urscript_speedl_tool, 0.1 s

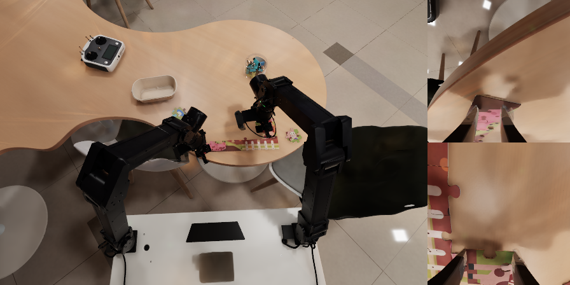R 172 771 397, 0 100 -2, -13 2 99, 45. L -40 789 315, 32 94 12, -36 0 93, 23. Camera 805, -1 92 39, 100 1 0

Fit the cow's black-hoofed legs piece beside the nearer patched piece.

speedl(in_tool([0.030, -0.024, 0.029, -0.03, 0.00, 0.17]), a=5) # right
rq_move(143) # right
speedl(in_tool([0.000, 0.000, 0.000, 0.00, 0.00, 0.00]), a=5) # left
rq_move(190) # left
